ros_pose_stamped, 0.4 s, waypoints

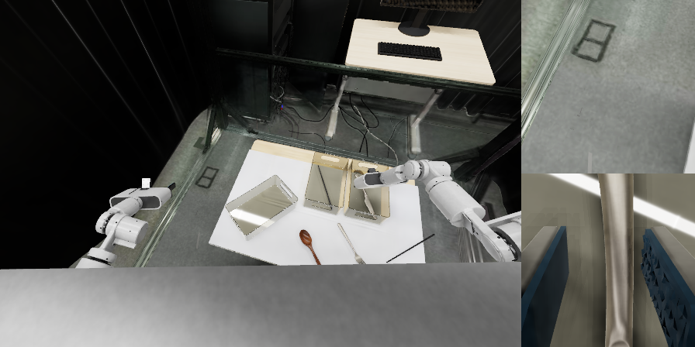R 568 -433 31, 39 3 -92, 7 -100 -1, 29. L 523 411 132, 75 0 -67, 1 -100 1, 94. Base. Camera 60 -1 887, 56 2 -83, -1 -100 -3
right_pose: {position: {x: 0.5679, y: -0.4326, z: 0.0305}, orientation: {x: -0.980, y: -0.035, z: -0.198, w: 0.010}}
right_gripper: {position: 0.0291}
left_pose: {position: {x: 0.5235, y: 0.4108, z: 0.1321}, orientation: {x: 0.913, y: 0.009, z: 0.408, w: 0.004}}
left_gripper: {position: 0.0940}
base: {forward: 0.0000, left: 0.0000, turn_left: 0.000}

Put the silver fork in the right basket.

right_pose: {position: {x: 0.4969, y: -0.4002, z: 0.1013}, orientation: {x: -0.982, y: -0.072, z: -0.174, w: 0.012}}
right_gripper: {position: 0.0371}
left_pose: {position: {x: 0.5235, y: 0.4109, z: 0.1321}, orientation: {x: 0.913, y: 0.010, z: 0.409, w: 0.004}}
base: {forward: 0.0001, left: 0.0000, turn_left: 0.001}
